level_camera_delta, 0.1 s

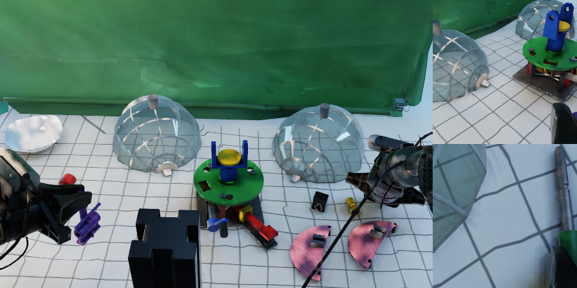R 336 700 675, 27 80 54, 90 0 -43, 14. L -213 544 523, 68 26 69, 71 1 -70, 10. Camera 718, 0 64 77, 100 0 0

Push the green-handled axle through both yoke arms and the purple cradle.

R500477502501500500493 L500500500500500500490
